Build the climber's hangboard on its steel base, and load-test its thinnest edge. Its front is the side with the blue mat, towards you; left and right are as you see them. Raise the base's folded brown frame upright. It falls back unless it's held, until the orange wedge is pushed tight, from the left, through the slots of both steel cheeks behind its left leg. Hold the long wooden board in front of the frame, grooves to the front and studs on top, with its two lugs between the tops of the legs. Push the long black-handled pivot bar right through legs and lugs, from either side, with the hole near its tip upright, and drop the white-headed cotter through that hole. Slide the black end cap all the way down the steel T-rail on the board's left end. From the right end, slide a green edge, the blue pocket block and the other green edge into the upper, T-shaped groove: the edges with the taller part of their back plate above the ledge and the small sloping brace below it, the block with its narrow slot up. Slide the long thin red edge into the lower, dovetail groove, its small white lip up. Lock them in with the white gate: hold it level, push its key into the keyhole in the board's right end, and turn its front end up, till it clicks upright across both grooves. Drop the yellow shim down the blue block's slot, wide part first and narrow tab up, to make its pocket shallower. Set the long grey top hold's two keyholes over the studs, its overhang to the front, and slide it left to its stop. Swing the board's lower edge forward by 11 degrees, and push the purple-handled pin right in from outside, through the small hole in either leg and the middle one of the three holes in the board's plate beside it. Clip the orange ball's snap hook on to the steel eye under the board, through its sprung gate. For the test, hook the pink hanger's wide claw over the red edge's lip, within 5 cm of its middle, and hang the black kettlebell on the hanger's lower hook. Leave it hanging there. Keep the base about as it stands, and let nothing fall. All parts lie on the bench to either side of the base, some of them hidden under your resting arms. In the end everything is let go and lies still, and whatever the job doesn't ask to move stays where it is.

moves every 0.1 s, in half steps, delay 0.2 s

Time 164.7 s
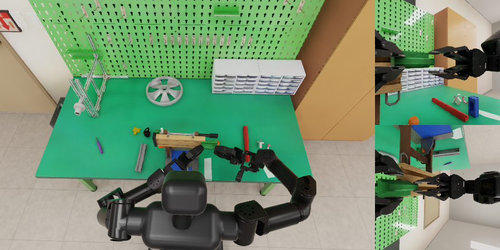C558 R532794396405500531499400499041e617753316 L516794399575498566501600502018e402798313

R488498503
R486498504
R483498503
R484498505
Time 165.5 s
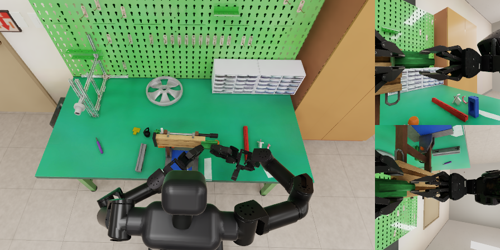C558 R527794398405500531500400499032e615754318 L516794399575498566501600502018e402798313

R500502500500500500491
R500500500500500500491
R500500500500500500491
hold
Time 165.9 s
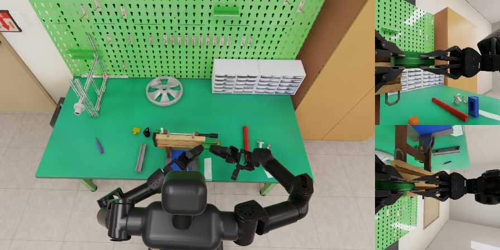C558 R526794398405500531500400499018e615754318 L516794399575498566501600502018e402798313

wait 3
L500500500500500500517
L500500500500500500517
L500500500500500500514
hold
hold
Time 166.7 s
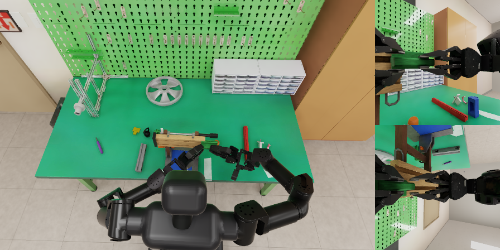C558 R526794398405500531500400499018e615754318 L516794399575497566501600502031e402798313

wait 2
L480502482
L459502464
L467506473
L472506477
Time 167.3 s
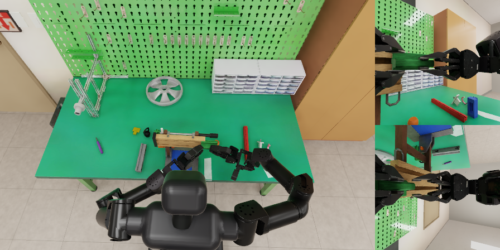C558 R526794398405500531500400499018e615754318 L514794396575497566502600503033e400797311

L468502475
L465506474
L479506485
L484504489
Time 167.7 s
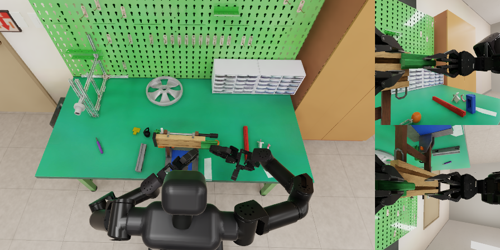C558 R526794398405500531500400499018e615754318 L508794391575497566502600503034e393794306

L483502487
L483504487
L484504489
L485502491
